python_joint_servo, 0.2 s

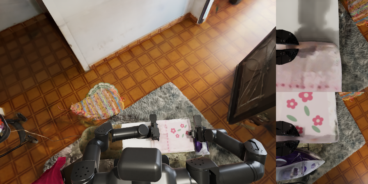R joints -31 -80 77 -105 -102 26 -29, 277 -404 59, 19 0 -98, -2 -100 0, 9. L joints -49 6 -95 -80 133 8 75, 267 -102 59, 0 0 -100, -1 -100 0, 9. Camera 68 -5 1410, 40 0 -92, -5 -100 -2
right.servo_j([-0.548, -1.391, 1.336, -1.835, -1.782, 0.449, -0.500])
right.gripper.move(0.009)
left.servo_j([-0.847, 0.103, -1.661, -1.392, 2.316, 0.137, 1.309])
left.gripper.move(0.009)

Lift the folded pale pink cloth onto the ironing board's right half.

right.servo_j([-0.540, -1.375, 1.343, -1.815, -1.772, 0.442, -0.489])
right.gripper.move(0.000)
left.servo_j([-0.842, 0.095, -1.669, -1.364, 2.308, 0.141, 1.287])
left.gripper.move(0.000)
